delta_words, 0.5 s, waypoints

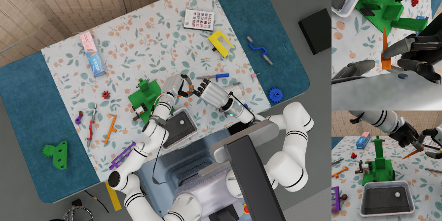R 124 1205 215, -67 68 30, -65 -73 20, 35, tips -11 68 131, -10 126 138, -17 87 82, -34 86 77, -53 91 74. L 111 1218 227, 80 59 -11, -6 26 96, 31, tips -5 68 134, -4 123 142, 7 85 85, 25 87 81, 44 93 78. Camera 1385, 0 99 11, 100 0 0

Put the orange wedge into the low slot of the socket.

R left 15 down 14 away 5 tipaway 0 close 3t500500500i500500500 L right 0 tipaway 0 close 18t500499500
